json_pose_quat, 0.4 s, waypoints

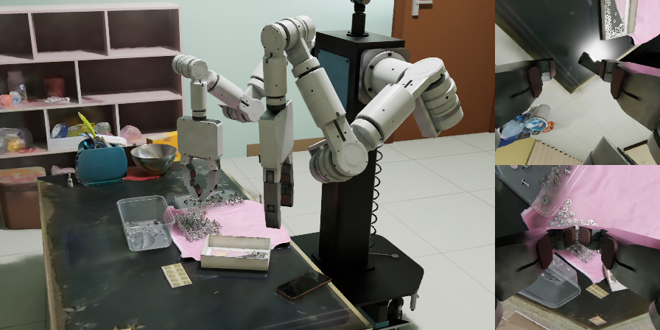R 505 -118 90, 0 1 -100, -67 75 0, 14. L 445 430 261, -7 -3 -100, -65 -75 7, 102. Camera 986 1676 887, -32 -88 -34, -94 34 0
{"right": {"position": [0.505, -0.118, 0.090], "rotation": [0.002, -0.357, 0.934, 0.002], "gripper": 0.014}, "left": {"position": [0.445, 0.430, 0.261], "rotation": [0.027, 0.936, -0.349, -0.026], "gripper": 0.102}}

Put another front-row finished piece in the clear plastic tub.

{"right": {"position": [0.647, -0.129, 0.126], "rotation": [0.129, -0.353, 0.927, 0.004]}, "left": {"position": [0.443, 0.428, 0.259], "rotation": [0.028, 0.936, -0.350, -0.027]}}
